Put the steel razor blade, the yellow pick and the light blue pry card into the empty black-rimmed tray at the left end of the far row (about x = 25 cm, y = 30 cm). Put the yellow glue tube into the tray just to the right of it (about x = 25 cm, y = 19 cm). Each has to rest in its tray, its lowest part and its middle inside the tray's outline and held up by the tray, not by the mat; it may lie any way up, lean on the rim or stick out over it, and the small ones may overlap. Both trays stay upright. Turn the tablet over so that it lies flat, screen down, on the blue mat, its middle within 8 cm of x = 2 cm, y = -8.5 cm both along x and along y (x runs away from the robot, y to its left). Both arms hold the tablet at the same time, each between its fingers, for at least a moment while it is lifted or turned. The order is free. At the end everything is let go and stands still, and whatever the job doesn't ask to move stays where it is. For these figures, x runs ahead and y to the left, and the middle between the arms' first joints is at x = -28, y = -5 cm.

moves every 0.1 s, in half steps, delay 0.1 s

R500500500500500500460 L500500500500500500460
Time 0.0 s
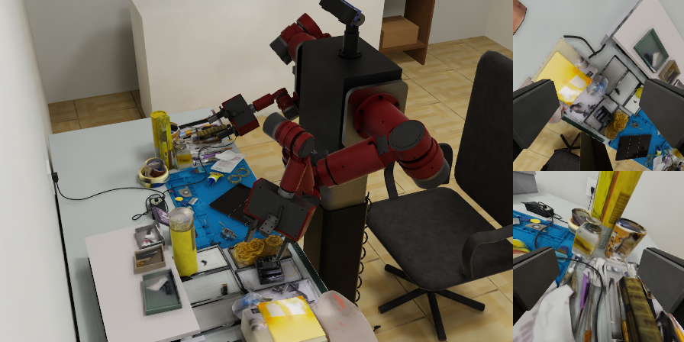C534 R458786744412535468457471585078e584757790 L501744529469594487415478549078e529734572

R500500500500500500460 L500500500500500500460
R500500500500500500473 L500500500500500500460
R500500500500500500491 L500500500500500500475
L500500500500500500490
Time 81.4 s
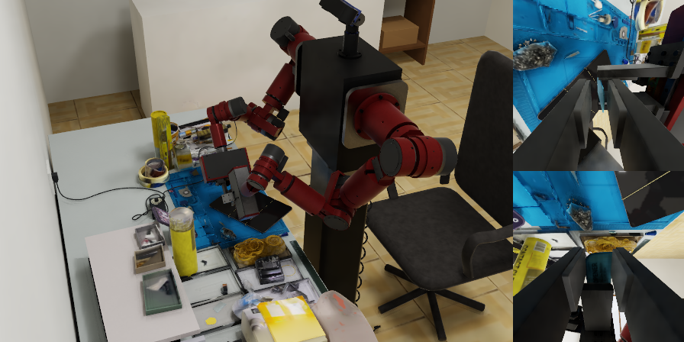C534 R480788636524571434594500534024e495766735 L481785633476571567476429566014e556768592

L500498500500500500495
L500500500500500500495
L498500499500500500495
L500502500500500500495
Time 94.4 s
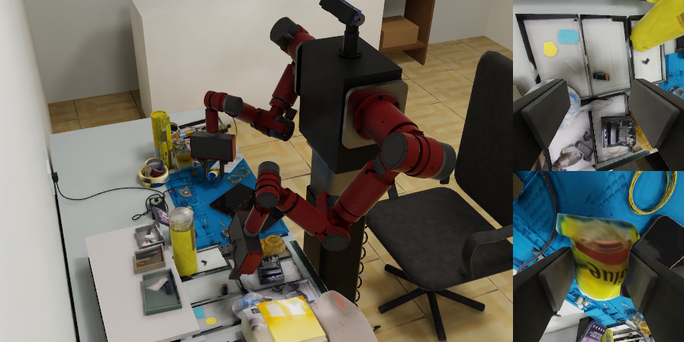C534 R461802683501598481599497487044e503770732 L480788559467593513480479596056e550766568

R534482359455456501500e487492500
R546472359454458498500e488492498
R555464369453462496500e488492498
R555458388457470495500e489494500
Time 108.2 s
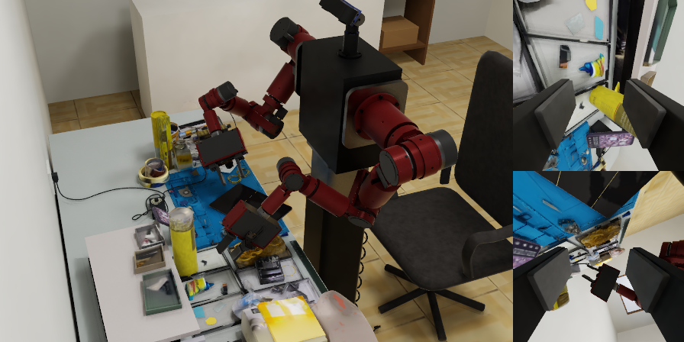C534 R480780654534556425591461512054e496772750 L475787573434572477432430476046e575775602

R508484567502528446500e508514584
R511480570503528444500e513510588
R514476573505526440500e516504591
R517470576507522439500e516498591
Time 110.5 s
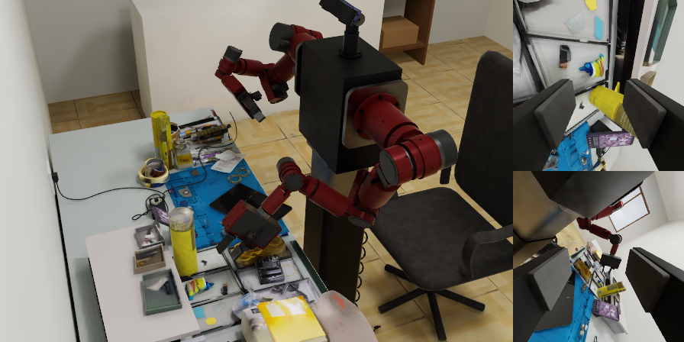C534 R499747703545507411456415471054e511762812 L475787573434571477433430476046e576775602

L495500490487508502500e510506495
L495500485479512505500e518510492
L493500483475516506500e526512488
L492498480470518506500e526514486
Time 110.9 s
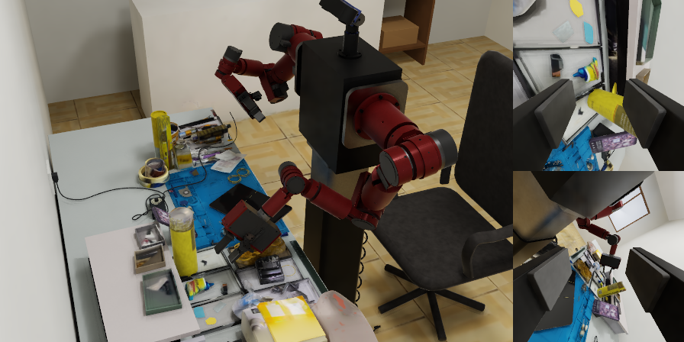C534 R499747703545507411456415471054e511762812 L474787570430566474434426489046e579777600

L490494480464522506500e531514484
L493496483457526506500e536516481
L495492485453530507500e542516477
L497490490447532505500e545516476
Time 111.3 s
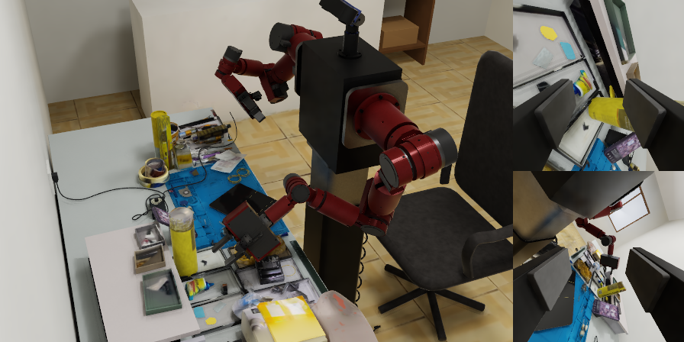C534 R499747703545507411456415471054e511762812 L471785566421553470439424525046e585780597

L496488499442532507500e547514474
L499486508440536508500e552514472
L504486518436538507500e555512471
L509486529433538508500e556508469
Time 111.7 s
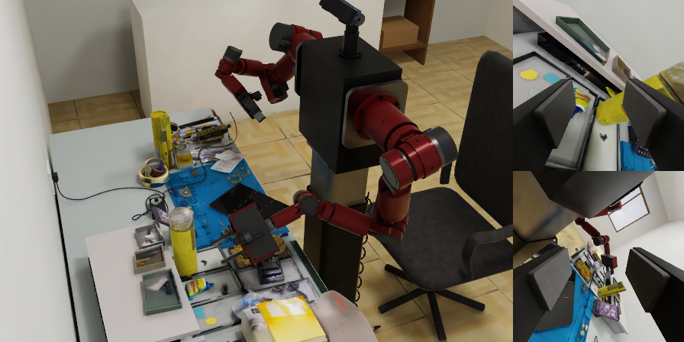C534 R499747703545507411456415471054e511762812 L470780567409531473460448575046e597783590

L515488541432540507500e558506468
L521490554431542509500e558504468
L527492567432542512500e559500466
L537496575431542514500e559498466
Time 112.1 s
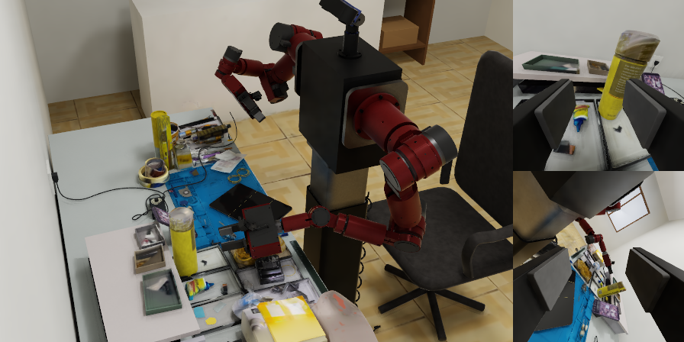C534 R499747703545507411456415471054e511762812 L473776577402515489488489599046e608784584

L546502585431544516500e559494466
L557506590434544519500e557492465
L566508596438544520500e555490465
L576514597441542521500e551488465
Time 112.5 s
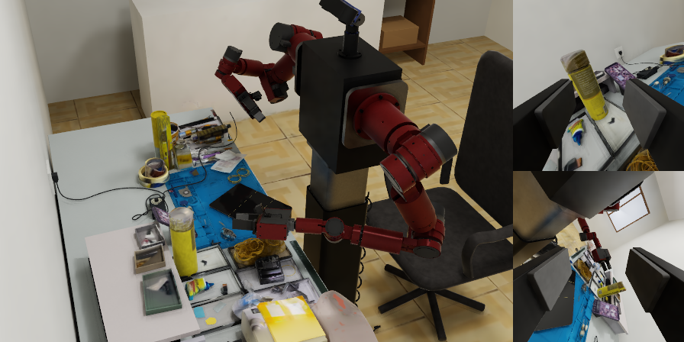C534 R499747703545507411456415471054e511762812 L483775597402502519518541589046e620783577

L585514596444544525500e549484469
L590516592453542526500e546484467
L597520586457540525500e543482469
L601516581461540524500e538482471
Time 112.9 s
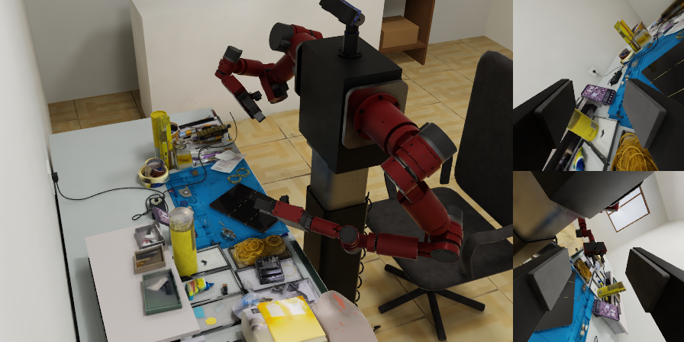C534 R499747703545507411456415471054e511762812 L505778620416497554530580552046e630779569

L600516570465538526500e534482472
L595516560472536524500e530484475
L592514552477532522500e525484477
L583512542482526519500e524486481
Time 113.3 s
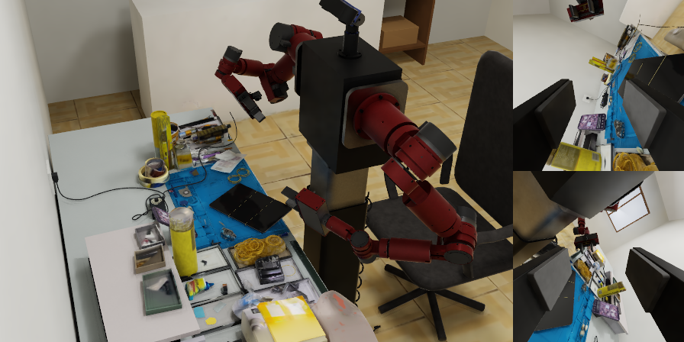C534 R499747703545507411456415471054e511762812 L523780633432497573524593527046e636776564

L574508535488524517500e519488483
L559506525491520514500e514490486
L543504517493514508500e510492491
L524502511496508505500e506496496
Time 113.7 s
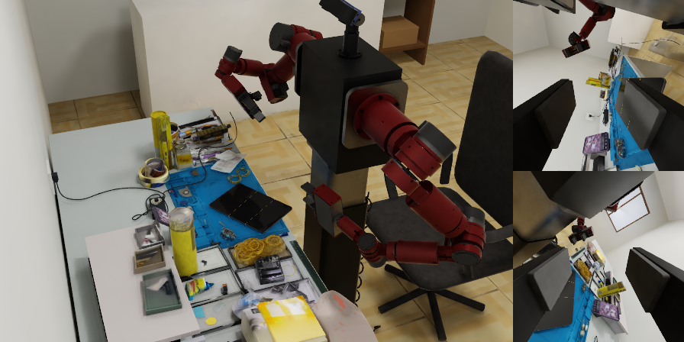C534 R499747703545507411456415471054e511762812 L537782639445497584516598514046e640774561

L509502503e503498499
L504500501
hold
hold
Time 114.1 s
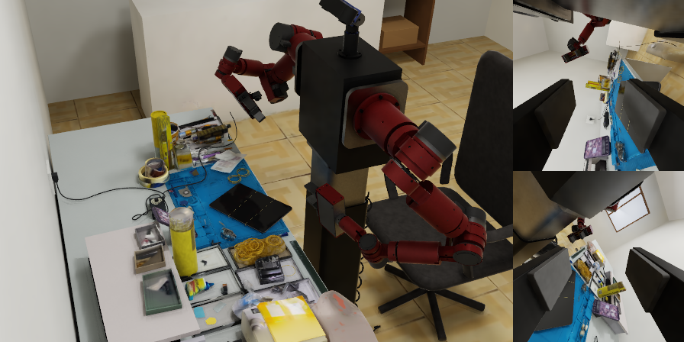C534 R499747703545507411456415471054e511762812 L539782640447497585515598513046e640774562

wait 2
L499512502497500501500e500502506
L491540507494498504500e494508523
L480570514488496509500e483514543
L472588518485496512500e473518558
L469592521487496512500e466520566
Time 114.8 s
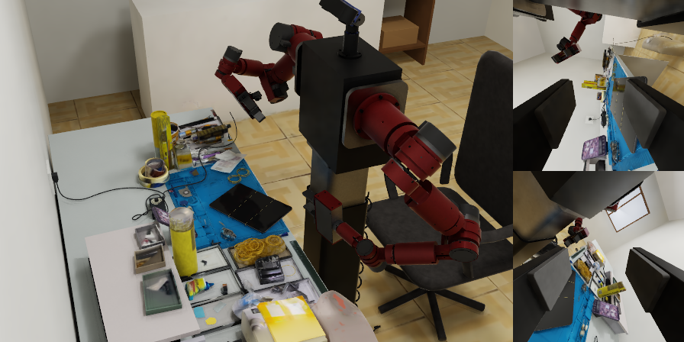C534 R499747703545507411456415471054e511762812 L537793642446500584510599506046e638775567

L470586525492494510500e461518567
L475568529497494509500e463512561
L480548525497496508500e467508550
L486526516e478504531
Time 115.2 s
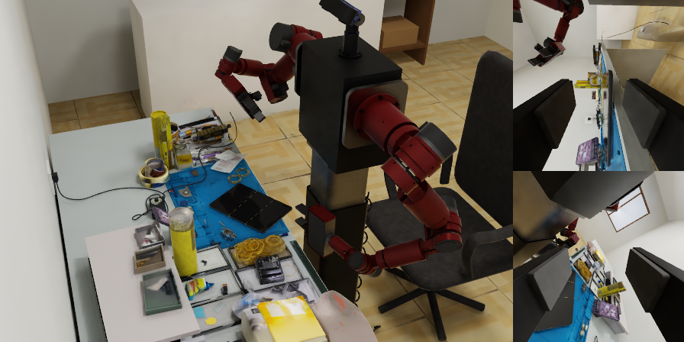C534 R499747703545507411456415471054e511762812 L532811648444501583501600500046e631778579

L494508506e492502512
hold
hold
hold
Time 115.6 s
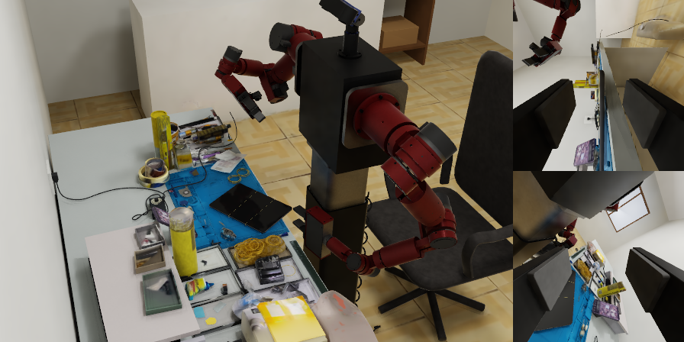C534 R499747703545507411456415471054e511762812 L531813649443501582501600500046e627779584

hold
L481502523e481504517
L449506565e447512541
L442500573e442510543
L470492536e469504521
L494496506
